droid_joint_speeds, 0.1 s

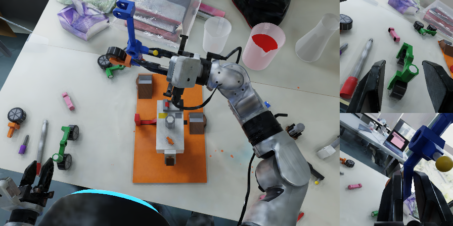R joints -76 -40 57 25 50 -27 45, 348 55 285, 10 99 7, 79 -12 61, 10. L joints 61 62 -20 -33 -54 -56 18, 145 267 96, 95 15 -26, 24 -91 34, 39. Camera 83 -44 682, 37 6 -93, 16 -99 0

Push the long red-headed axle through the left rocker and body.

[0.00, 0.00, 0.00, 0.00, 0.00, 0.00, 0.00, 1.00, 0.10, 0.28, 0.00, 0.49, -0.02, 0.31, 0.01, 0.52]
